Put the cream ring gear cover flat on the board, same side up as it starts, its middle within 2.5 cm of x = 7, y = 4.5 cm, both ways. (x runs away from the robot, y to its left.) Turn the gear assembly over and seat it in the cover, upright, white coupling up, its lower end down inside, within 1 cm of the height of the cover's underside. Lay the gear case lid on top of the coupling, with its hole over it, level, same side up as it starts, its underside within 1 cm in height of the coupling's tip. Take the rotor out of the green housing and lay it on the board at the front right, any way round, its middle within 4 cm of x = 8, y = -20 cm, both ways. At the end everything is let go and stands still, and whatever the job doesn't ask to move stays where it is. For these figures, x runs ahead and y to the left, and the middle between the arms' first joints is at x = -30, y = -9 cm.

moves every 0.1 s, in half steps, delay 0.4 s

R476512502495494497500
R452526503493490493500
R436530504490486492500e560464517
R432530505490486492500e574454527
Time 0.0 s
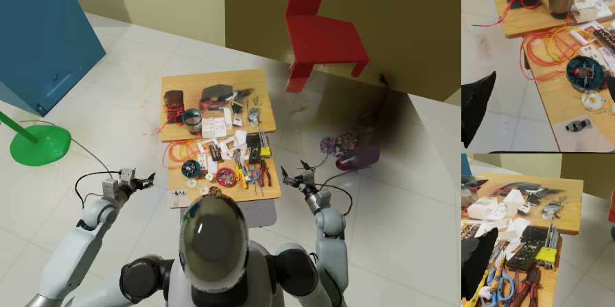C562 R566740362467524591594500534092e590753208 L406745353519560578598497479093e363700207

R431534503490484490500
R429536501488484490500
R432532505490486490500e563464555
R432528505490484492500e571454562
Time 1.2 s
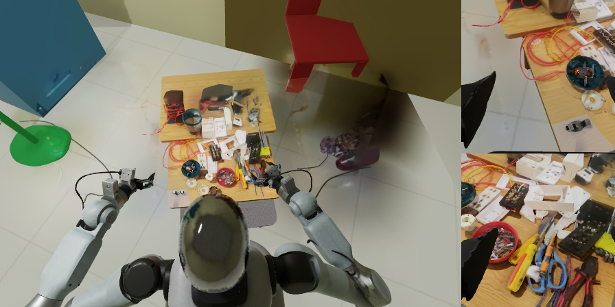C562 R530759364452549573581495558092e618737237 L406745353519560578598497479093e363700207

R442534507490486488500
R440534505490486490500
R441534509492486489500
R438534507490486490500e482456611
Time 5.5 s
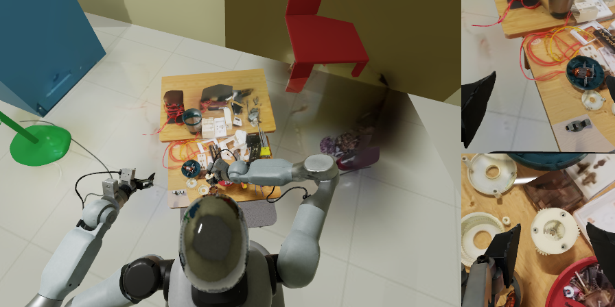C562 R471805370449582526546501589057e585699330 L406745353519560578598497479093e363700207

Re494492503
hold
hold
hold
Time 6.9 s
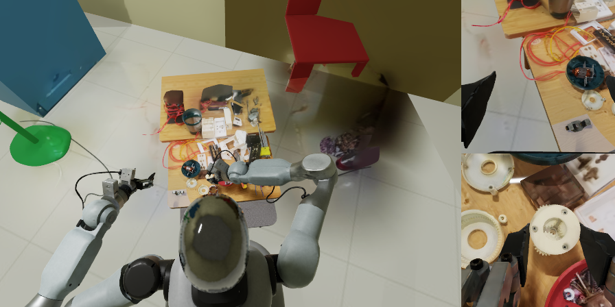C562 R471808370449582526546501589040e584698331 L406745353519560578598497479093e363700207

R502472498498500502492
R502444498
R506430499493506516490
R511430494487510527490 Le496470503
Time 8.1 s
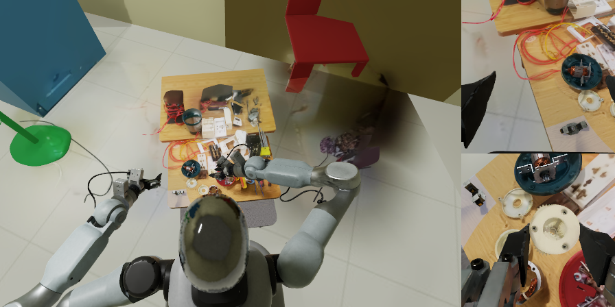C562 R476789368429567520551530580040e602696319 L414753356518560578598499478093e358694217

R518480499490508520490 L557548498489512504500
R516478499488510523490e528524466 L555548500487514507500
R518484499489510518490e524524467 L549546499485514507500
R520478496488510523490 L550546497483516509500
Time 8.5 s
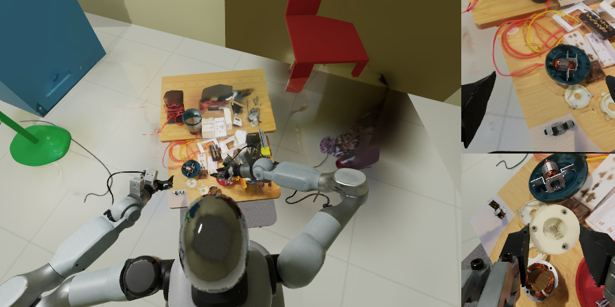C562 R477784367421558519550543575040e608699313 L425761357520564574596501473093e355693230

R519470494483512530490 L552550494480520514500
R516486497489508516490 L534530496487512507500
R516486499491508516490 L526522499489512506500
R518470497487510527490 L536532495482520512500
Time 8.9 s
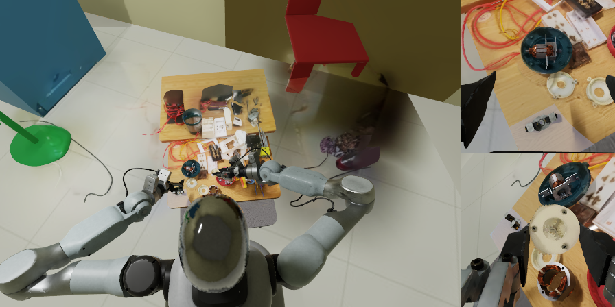C562 R480780366414547519546557568040e613702307 L436770356524572565593503463093e353692247

R526474495483512530490 L544534496480522512500
R526474495483512530490 L540532499480522512500
R524474496483512530490e518524464 L544534496480522512500
R526474495483512530490e516526464 L545536500480520512500e550436613
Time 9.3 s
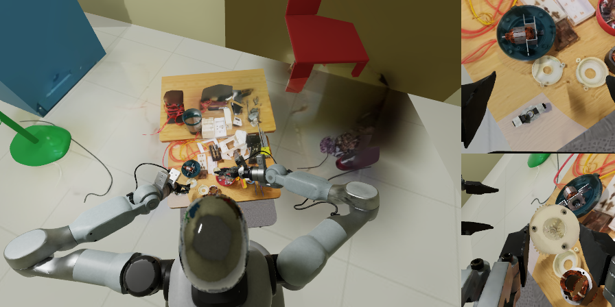C562 R483773364407531521538572558040e617705301 L444779354524583550586506449093e355691264

R526472495483514530490 L544542498478522512500
R524474496483512528490 L541542502480520514500
R513484492489506518490 L525528503489512508500
R509488494492506514490 L525524503493510503500
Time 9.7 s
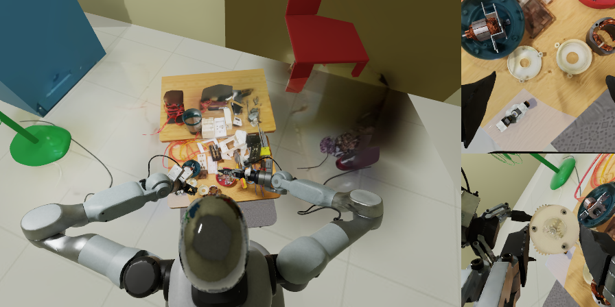C562 R487767363404515526526585547040e620708296 L452785352523591535576505436093e360687281

R509484496493506516490 L530528498489510504500e560464560
R509486494492504514490 L533526500489510504500e568458560
R509490496494504511490 L523520506493508505500
R507492497496504509490 L521518502494504503500
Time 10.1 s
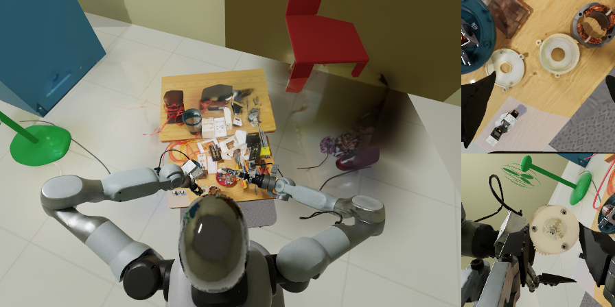C562 R491762362405501532513592537040e621710292 L458792352519596521567503426093e372676300

R507492497494504509490 L520512496e535476522
R507488497494504509490 L515508495e534466516
R507490495494504509490 L508502499
R507488495494504511490 L511504496
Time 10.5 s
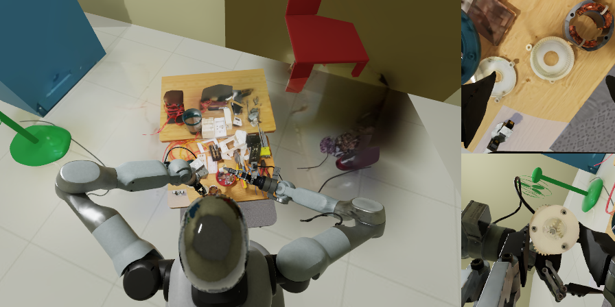C562 R493760362407493535505595531040e622712290 L462796353514598514562502421093e384668310

R507490497494504511490 L515504495e530472511
R507490497496504509490 L515504495e541462513
R506494497
L504502497
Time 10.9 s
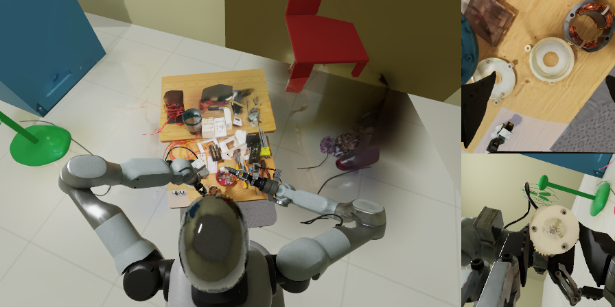C562 R494757361408488538499596527040e622712289 L462797353514598513562502421093e389664312

L504502497
hold
hold
hold
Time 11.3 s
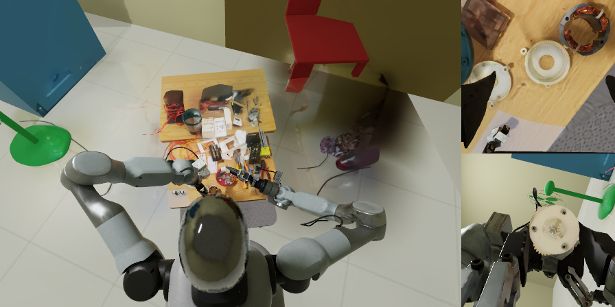C562 R495756361410485540496597525040e623713288 L464797352515598513562501421093e392661313

hold
hold
hold
hold
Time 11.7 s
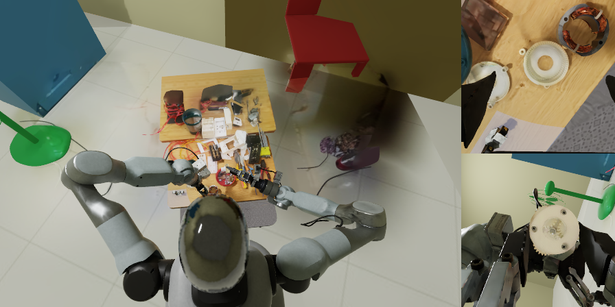C562 R495756361410485540495597525040e623713288 L464797352515598513562500421093e392660313

L500524502500502498492
L502542502500502498492
L496548501498502500484e538506528
L498536502500502502484e544494526
L493520505500500502485
L496518503500500500492
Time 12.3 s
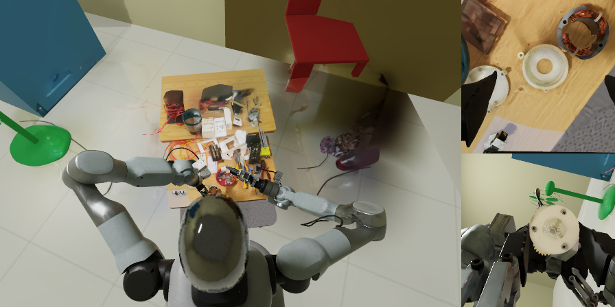C562 R495756361410485540495597525040e623713288 L464801352517598512561500421087e394661315

L498520502e523500514
L498520500e529496515
L496514503
L497512505
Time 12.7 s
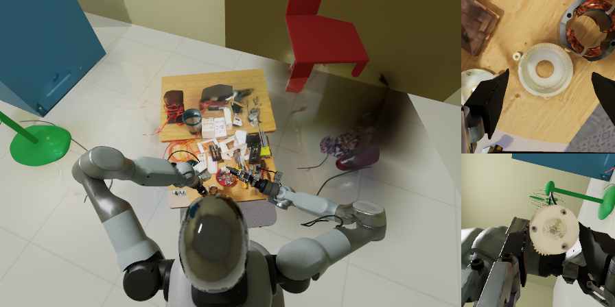C562 R495756361410485540495597525040e623713288 L465806352517598512560499420070e399662318

L498516502
L498516502
L498512502e516500507
L498506502e513496506
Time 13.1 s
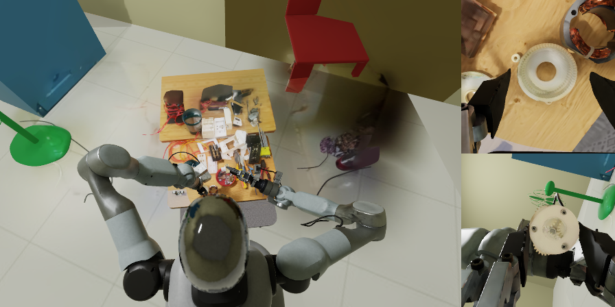C562 R495756361410485540495597525040e623713288 L465809352517598512560500420069e403662320

L496502503
L497500505
L499500504
hold
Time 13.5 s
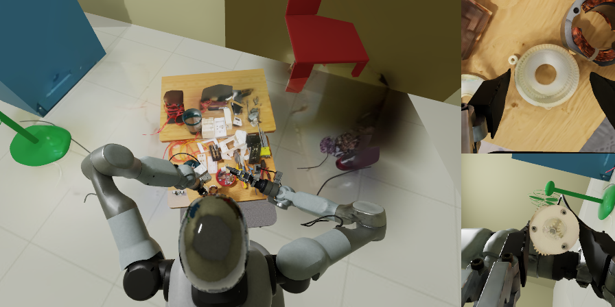C562 R495756361410485540495597525040e623713288 L465812352517598512560499420069e404663322

hold
hold
hold
L500500500500500500494
L500500500500500500494
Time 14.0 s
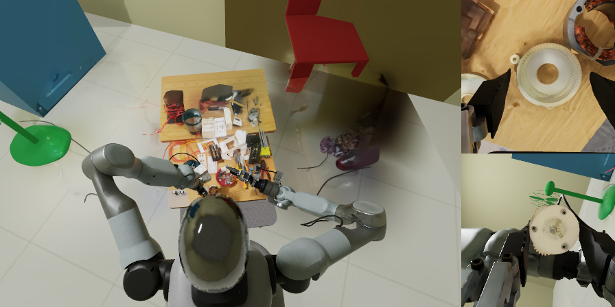C562 R495756361410485540495597525040e623713288 L464812352517598512560500420069e405663322

L500500500500500500488
L500500500500500500488
L500500500500500500488
L500500500500500500488
L500500500500500500494
L500500500500500500494
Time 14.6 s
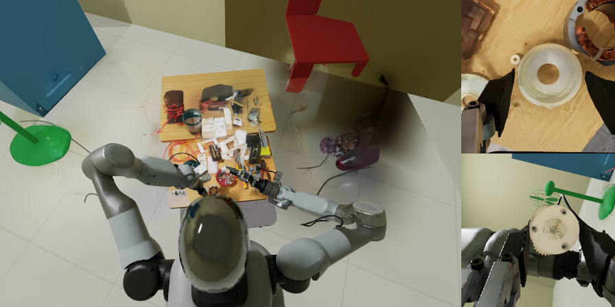C562 R495756361410485540495597525040e623713288 L464812352517598512560500420059e405663322

L500500500500500500494
L500500500500500500504
L495498497
L488498492
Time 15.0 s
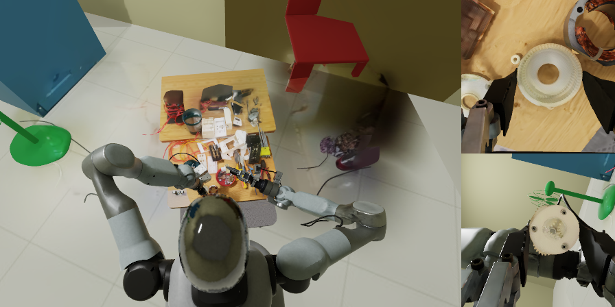C562 R495756361410485540495597525040e623713288 L464812352517598512560500420056e404663322

L480492481500502500500
L475486474500504500500
L476488470498506500500
L480494471498506500500
L483498477500506500500
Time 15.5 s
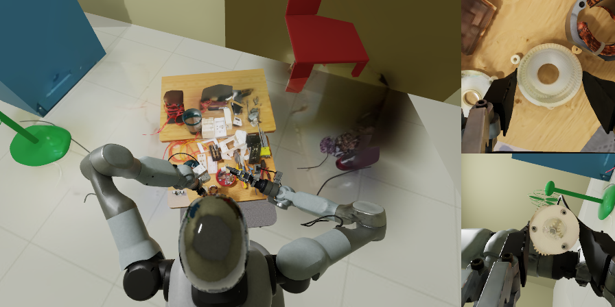C562 R495756361410485540495597525040e623713288 L463811352517598512560500420056e403662321

L488498480
L493498485
L494502491
L495508493500502500500
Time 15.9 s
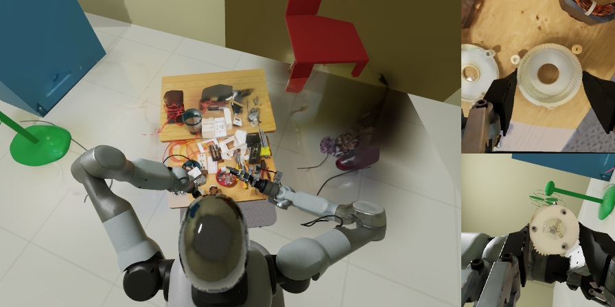C562 R495756361410485540495597525040e623713288 L458809347517598512556500417056e400659318

L494512491
L494514489
L494512489
L494508491498502500500
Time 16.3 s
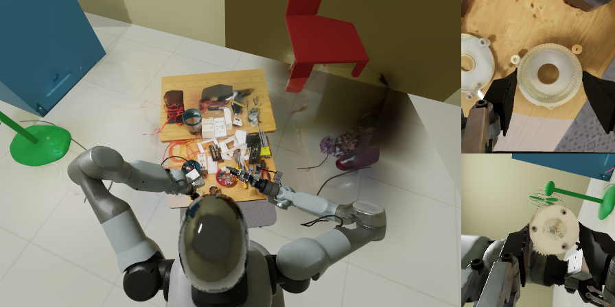C562 R495756361410485540495597525040e623713288 L457810345517598512555500416056e398659317

L499504492
L499502496
hold
hold
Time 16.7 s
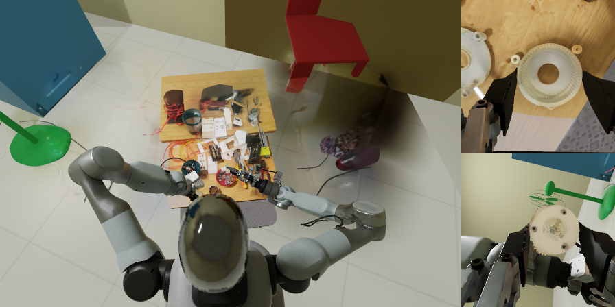C562 R495756361410485540495597525040e623713288 L456812344517598511554500416056e398660317

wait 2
L498502498500500500514
L498502500500500500512
L500500500500500500509
hold
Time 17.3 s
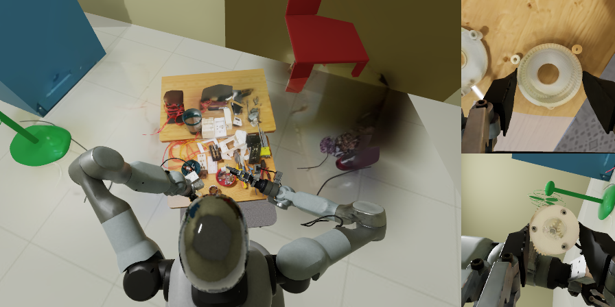C562 R495756361410485540495597525040e623713288 L456812343517598511554500416056e398660317

hold
hold
hold
L502474502499498496500
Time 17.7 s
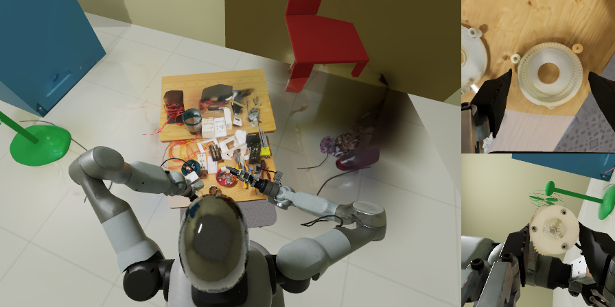C562 R495756361410485540495597525040e623713288 L456812343517598511554500416067e398659316

L504446501499498494500
L507440507499492482500
L514446508496488470500
L510456510496486468500
L513460516498486468500
L511464514498486468500e436526451
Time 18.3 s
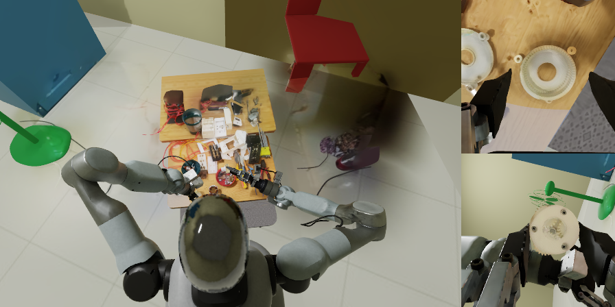C562 R495756361410485540495597525040e623713288 L457805344522597510555496417067e395657313

L509466515498486466500e440532452
L513464516496486466500
L510468512496486468500
L511466514496486468500
